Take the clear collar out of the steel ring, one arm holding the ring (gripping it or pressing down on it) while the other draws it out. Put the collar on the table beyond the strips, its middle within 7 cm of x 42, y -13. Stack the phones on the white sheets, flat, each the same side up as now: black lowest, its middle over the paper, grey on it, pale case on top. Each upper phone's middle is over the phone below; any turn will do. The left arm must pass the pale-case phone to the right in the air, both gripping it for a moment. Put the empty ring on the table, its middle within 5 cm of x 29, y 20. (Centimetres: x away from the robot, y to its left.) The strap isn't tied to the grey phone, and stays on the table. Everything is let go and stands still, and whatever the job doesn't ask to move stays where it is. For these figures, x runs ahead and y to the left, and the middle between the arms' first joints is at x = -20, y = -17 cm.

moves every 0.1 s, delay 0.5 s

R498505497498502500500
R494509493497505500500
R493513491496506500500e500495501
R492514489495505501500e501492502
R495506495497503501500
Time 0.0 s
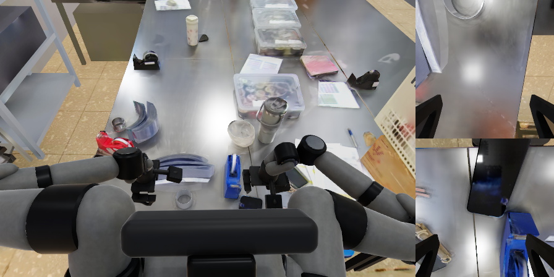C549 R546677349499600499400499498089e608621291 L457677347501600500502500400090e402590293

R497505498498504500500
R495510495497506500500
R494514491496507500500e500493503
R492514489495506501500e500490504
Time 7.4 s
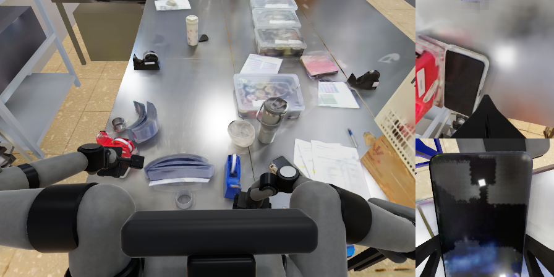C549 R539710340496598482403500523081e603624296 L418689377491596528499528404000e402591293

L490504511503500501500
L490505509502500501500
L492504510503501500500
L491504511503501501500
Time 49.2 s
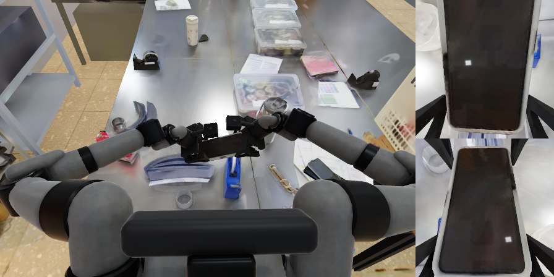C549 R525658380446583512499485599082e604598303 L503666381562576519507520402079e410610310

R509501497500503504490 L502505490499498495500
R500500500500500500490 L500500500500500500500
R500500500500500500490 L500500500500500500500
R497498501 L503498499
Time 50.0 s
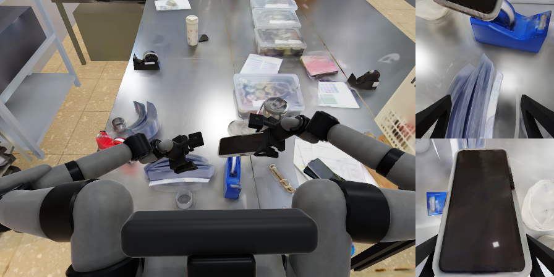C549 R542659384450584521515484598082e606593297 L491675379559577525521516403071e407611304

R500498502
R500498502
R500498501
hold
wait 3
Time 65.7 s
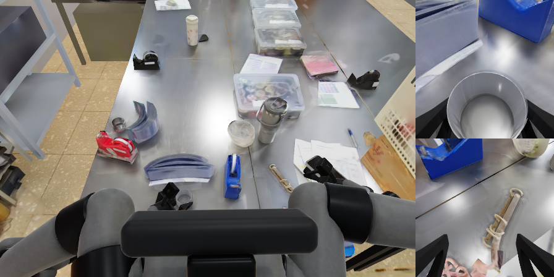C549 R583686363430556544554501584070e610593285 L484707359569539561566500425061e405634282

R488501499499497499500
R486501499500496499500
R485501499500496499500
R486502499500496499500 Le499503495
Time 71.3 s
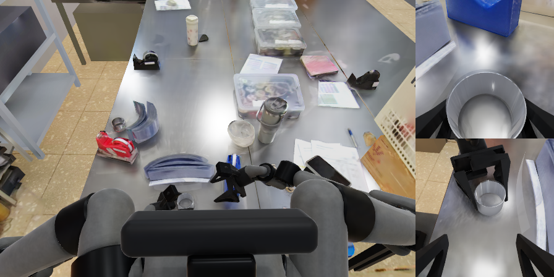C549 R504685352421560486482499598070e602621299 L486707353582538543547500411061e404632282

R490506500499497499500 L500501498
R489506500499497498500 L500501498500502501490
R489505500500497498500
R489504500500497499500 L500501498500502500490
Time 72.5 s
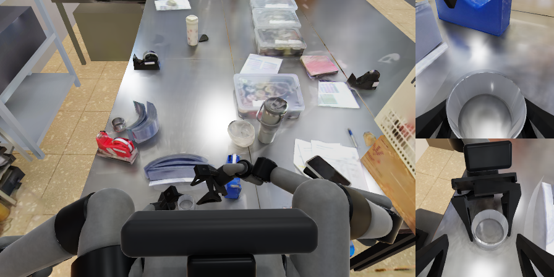C549 R490686350425561475468499595070e593630306 L487707352584539539542501409061e404632282

R499508501500499499500 L500501499500501501490
R499508501
R499508500 L500501499500502500490
R499508499 L500501498
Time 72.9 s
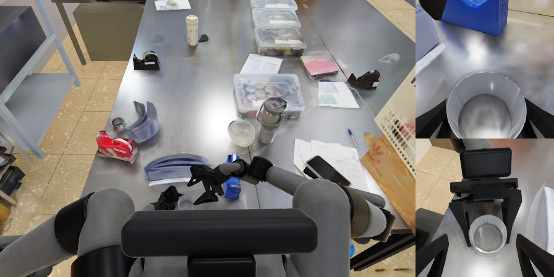C549 R488687350425561474467500594070e592631308 L487707352584538537540500408061e404632282

R498509498499499499500
R498509499 L500501499500501500490
R499508499
R499508499 L500501499500502500490
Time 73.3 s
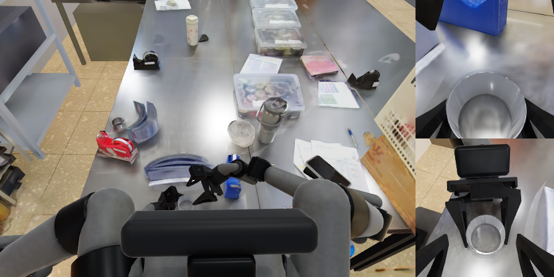C549 R487688351425561474466499594070e591632308 L487707351585539536539500408061e404632282

R499509499499499499500 L500501499
R498509499 L500501499
R499507499
R501505498
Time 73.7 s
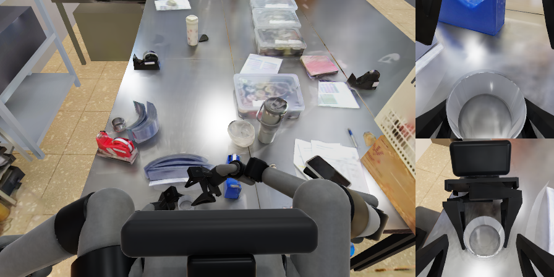C549 R486690351426561473465499594070e590633309 L487707351585539535538500408061e404632283

R502505499
R502505499
R502505499
R502505499
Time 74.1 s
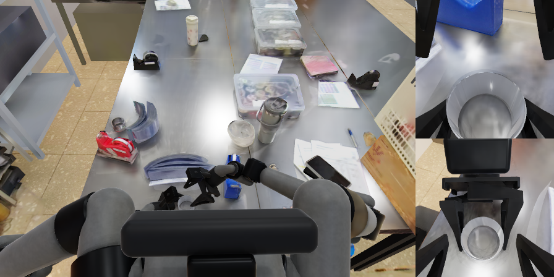C549 R485691351426561472464499593070e589634309 L487707351586538534537500407061e404632283

R502504499
hold
hold
hold
R498503500
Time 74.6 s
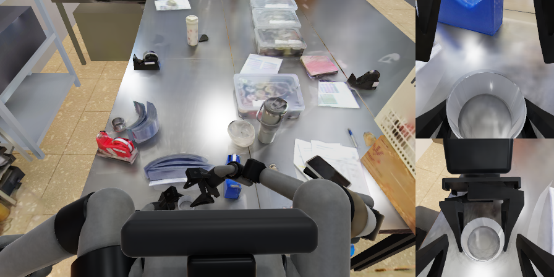C549 R485692350426562472464500593070e589634309 L487707351586539534537500407061e404632283

R496505499
R495505498
R496504499
R496504501
R497503501
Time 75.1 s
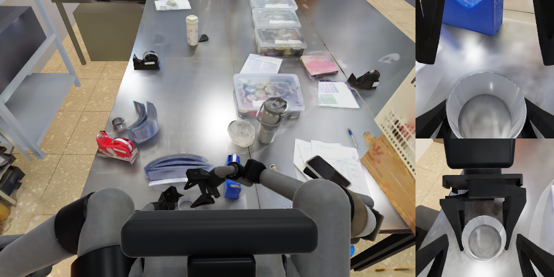C549 R485693350427562472464500593070e588635309 L487707351586539534537500407061e404632283

R497502500501500500500
R497502501
R497503501
R496503501
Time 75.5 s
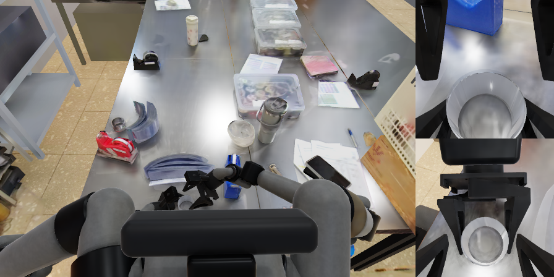C549 R484695350427562471464501593070e587636309 L487707351586539534537500407061e404632283

R496504500
R496503500
R497503501
R498504502
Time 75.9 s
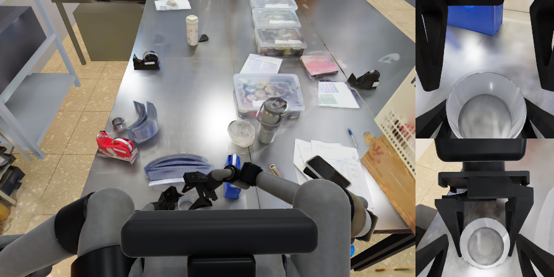C549 R483696349427562471463501593070e586637309 L487707351586539534537500407061e404632283

R498505502
R498504502
R498501502501500501473
R499499502501500501473
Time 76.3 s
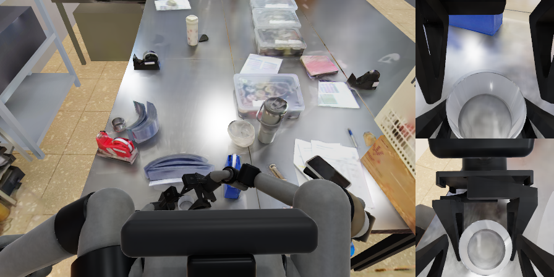C549 R482698349428562470463501593070e585638309 L487707351586539534537500407061e404632283

R499499501500501500485
R499499501500501500491
R499499501500501500491
R500499501500500500491
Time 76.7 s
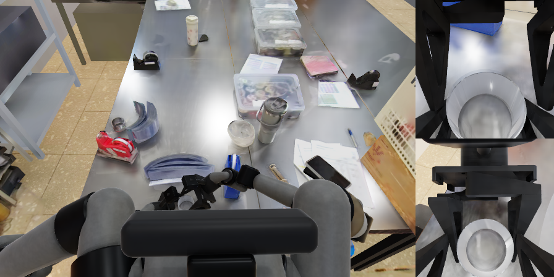C549 R482699349427562471463500593058e585639309 L487707351586539534537500407061e404632283

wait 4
R500494500
R500488500
R500487501
R500486500
R499484500
R500482500
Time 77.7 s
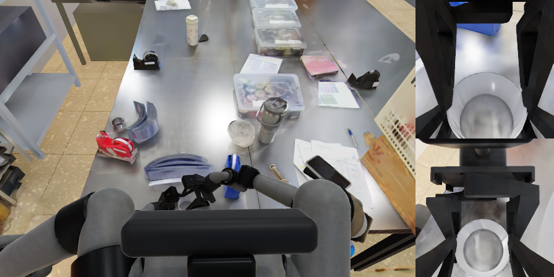C549 R482699349427562471463500593052e585638309 L487707351586538534537500407061e404632283

R500483500
R500483500
R501487500
R501489506501501500490
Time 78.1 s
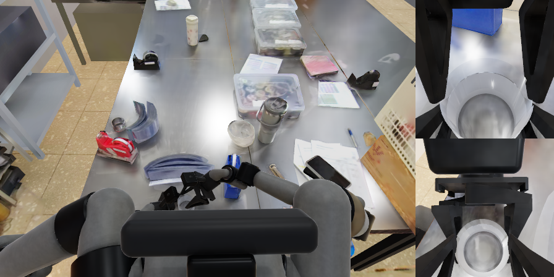C549 R481694349427562471463500593052e586637310 L487707351586538534537500407061e404632283

R502491511500502500490
R501490513500503500490
R501489516501503500490
R501490515501503500490
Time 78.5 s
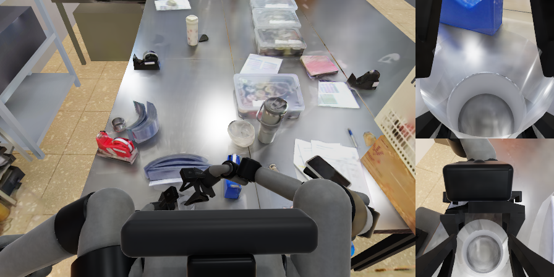C549 R481688349427562471463500593052e587634310 L487707351586538534537500407061e404632283

R500489515
R501491516501503500490
R502494518501503500490
R502497518500504500490
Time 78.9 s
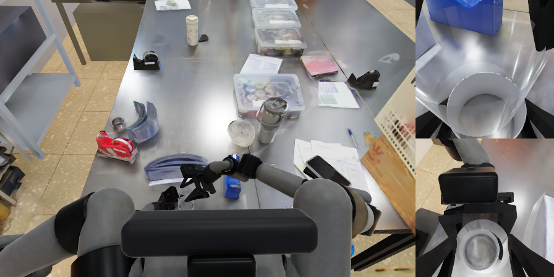C549 R482686352427562473466501594052e587633311 L487707351586538534537500407061e404632283

R502497518500504500490
R501495517500503500490
R501495518500503500490
R501496518500503500490e495505503
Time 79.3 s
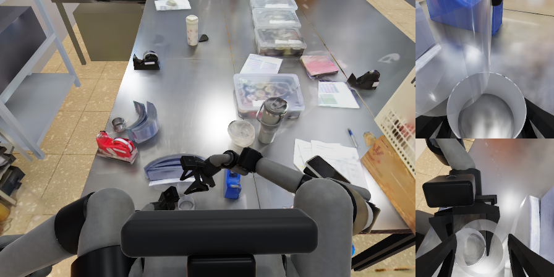C549 R481683358426562476470500595052e586632313 L487707351586538534537500407061e404632283

R502496516500503500490e495505502
R501498515500503501490 L498498499
R502501514499503500490 L496495498
R502500516500504500490 L494492498
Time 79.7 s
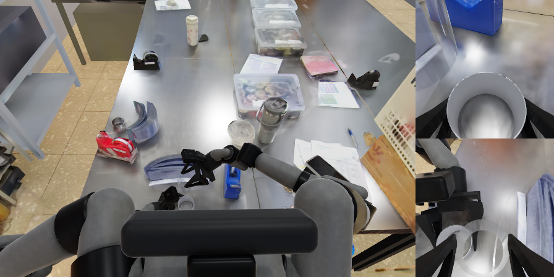C549 R481681365425562480474500597052e584633315 L487707351586538534537500407061e404632283

R502498516500504500490 L494490500
R502497517500504500490 L495487503
R502498518500504500490 L496485504
R502496519501504500490 L498483504
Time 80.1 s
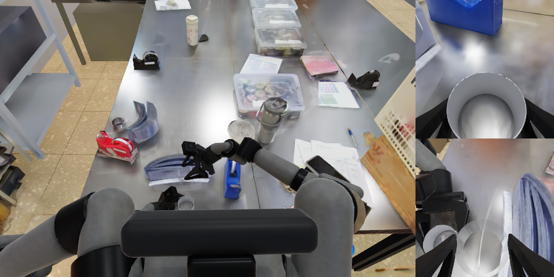C549 R481681370423562483478500598052e583634316 L486707350586539534536500407061e403631282

R502496518501503500490 L498483505502499498490
R502497518501504500490 L496482507502497498490
R501498519501504500490 L494481510502496497490
R501499518500504500490 L492481512503496497490
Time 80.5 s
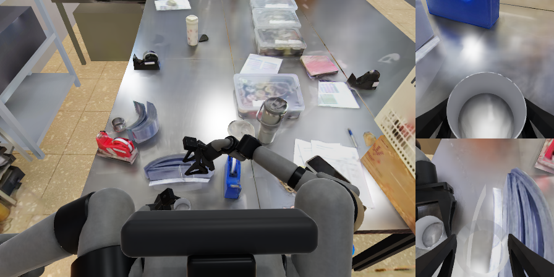C549 R482681375423562486482501598052e581635317 L483707348585542533537499407061e402628282

R502498519501505500490 L492481512503496497490
R503498519501505500490 L492481512503496497490
R503498520501505500490 L493480512504496497490
R503499520501505500490 L492481512504496497490
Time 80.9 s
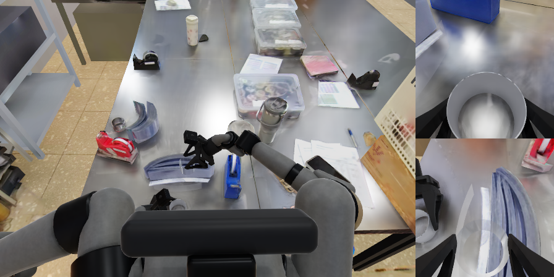C549 R481680381422562490487501599052e578635319 L478706347583543534539498408061e400623281

R502498519501505500490 L493481512503496497490
R502499519501505500490 L493482513503496498490
R502499520501505499490 L493481514503495497490
R503500520501506499490 L492482514503495497490
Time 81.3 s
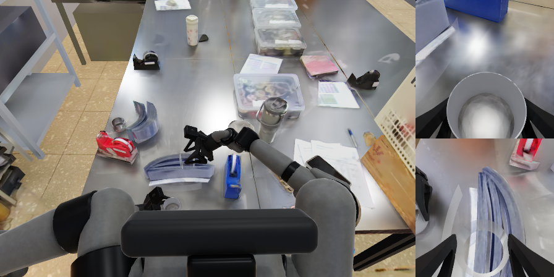C549 R482680388422562494493501600052e576635320 L473704348582543538543498410061e399620281

R502499520501506500490 L492483514504496497490
R503500519501505500490 L492483514504496497490
R503500519501505500490 L491483515503495497490
R503499519502506500490 L490484515503495498490
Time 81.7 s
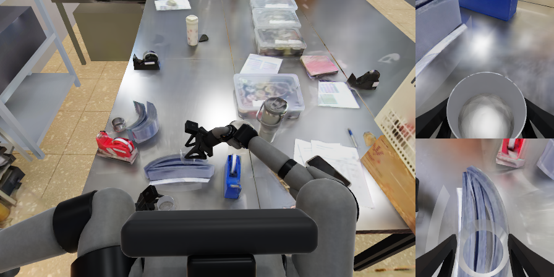C549 R482681394422562498499501600052e573636322 L468702349579544542548498412061e398617281

R502499519502506500490 L490484515504496498490
R503501518501505500490 L490484516504496498490
R503503518500506500490 L490485517503495498490
R503502518501506500490 L490485518504495498490
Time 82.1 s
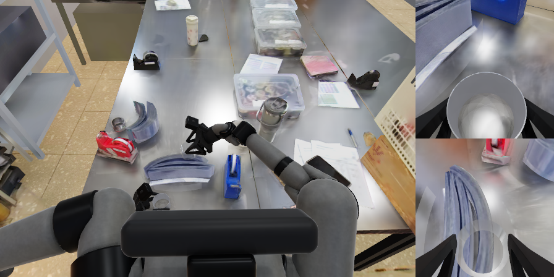C549 R482681400422562504505501600052e570636324 L464700351578543546552497415061e397614280

R502502517501506500490 L490485518504495498490
R502502518501506500490 L490486518504496498490
R503503518501506500490 L490486518504496498490
R503502518501506500490 L490485518504496497490
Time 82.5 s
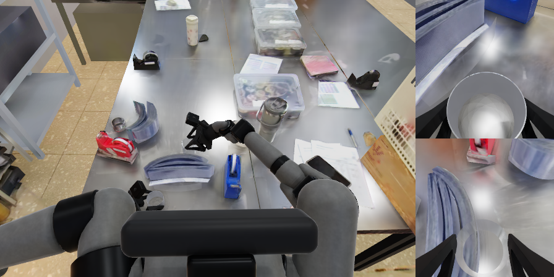C549 R482682405422562508511501599052e567636325 L459699352575543549556497417061e397612280

R503501516501505500490 L493485516503496497490
R502502514501505500490 L493487516503496498490
R502504514501506500490 L492487517504496498490
R503506513501506500490 L490488518504496498490
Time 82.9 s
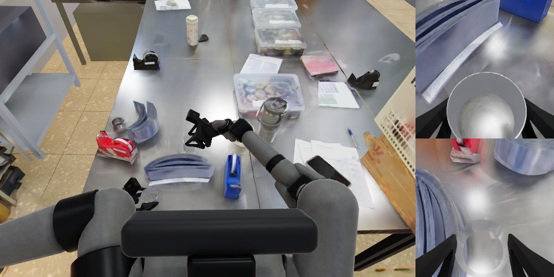C549 R482684411423562515520501598052e563637326 L452699356572543554561498421061e397611280

R503507513501506500490 L492487518504496497490
R503508512501506500490 L494487517503497497490
R502508511501505500490 L494487517503497497490
R502507512500505501490 L493487518504496498490
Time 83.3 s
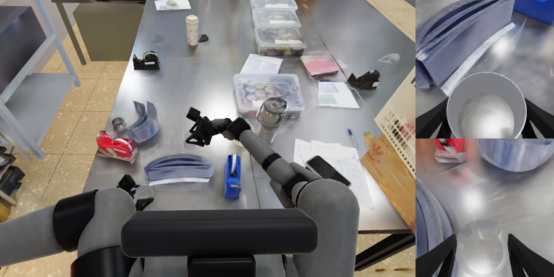C549 R483686416424562520526500597052e560637328 L447699359569544558565498424061e397611280

R502506511500505501490 L494487518504496498490
R501505508501504500490 L496488518504497497490
R500505505 L495488520504497497490
R502507504 L495488520504496497490
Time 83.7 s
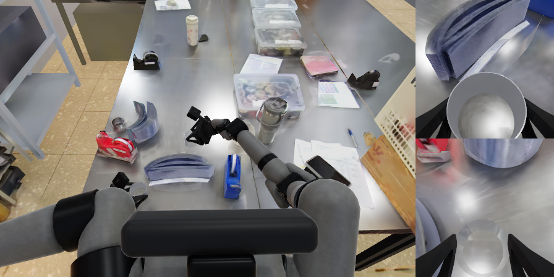C549 R483689420426563525532500595052e557638328 L442699362566544561568498427061e396611281

R503508504501502500490 L495488519503496497490
R503507504 L495489519503497497490
R502506504500502501490 L494488520504497498490
R502506504 L495489520504496498490
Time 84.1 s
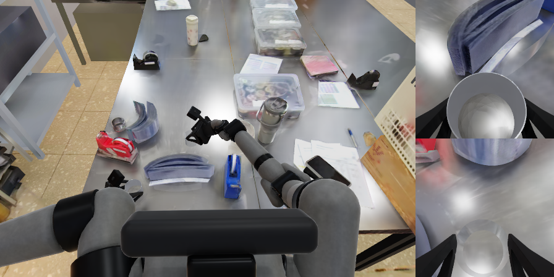C549 R483691423427562529536500593052e554638329 L437699365563544564572499430061e397611281

R502506503 L496489518503497498490
R501506502 L496490519503497497490
R502505502 L495490520504497497490
R501505501 L496490520504497498490
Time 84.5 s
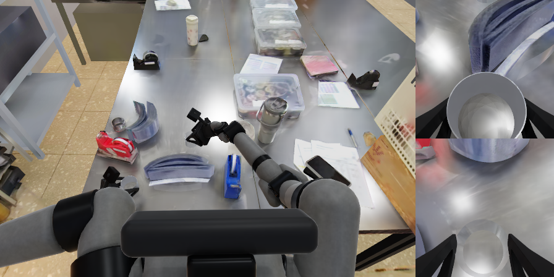C549 R484694424428562530538500593052e552638329 L432699369560543567575499434061e397613281

R501505501 L497491519503497498490
R501505501 L496491520503496497490
R502505501 L495490521504496497490
R502505501 L496490520504497498490
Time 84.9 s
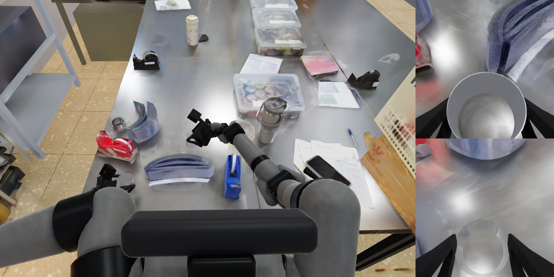C549 R484696424428562530538500592052e551638330 L428700372558543569577499436061e397614282

R501505501 L498490518503498498490
R501503501500501500519 L498490519503498497490
R501501501501501500519e500505497 L496490521504497497490
R501500501501501500514 L496491522504497498490
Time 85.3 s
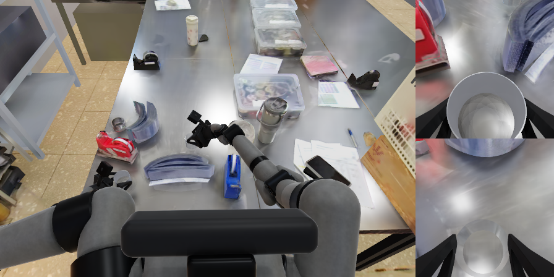C549 R484698424428562530538500592052e550638330 L423701377554543572580500441061e398617283

L497491521503497498490
R500498501 L497490521504497497490
R500498501 L497490521504497497490
L497491521504497498490
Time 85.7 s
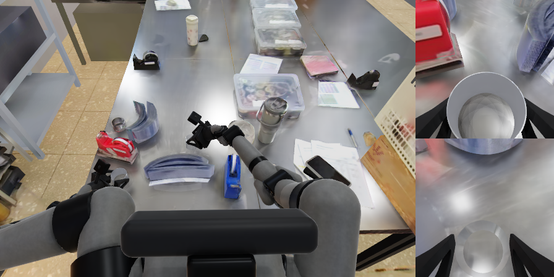C549 R484699424428563531539499592068e549639330 L419703380551544574582499443061e399620284

L498491520504498498490
L498491520504498498490
L498493519504498498490
L499495519504498498490
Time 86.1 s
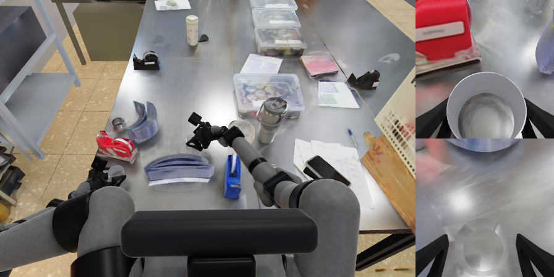C549 R484699424428562531539499592069e549639329 L416704384548544576584499446061e400623285

L499496519503498498490
L501495517503499498490
L504500511503500498490
L507504509503500498490
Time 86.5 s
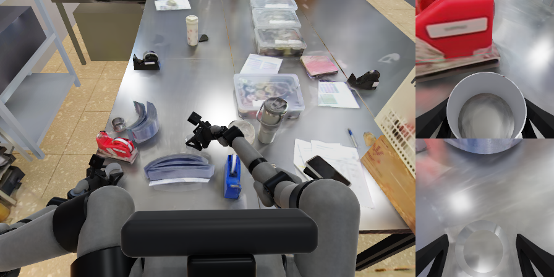C549 R484699424428562531539499592069e549639329 L411706388545543578587499450061e401627287

R502494500 L508501506502500498518
R503488499 L509501503501500499518
R504486498 L508501501501501499516
R503492497 L507494505
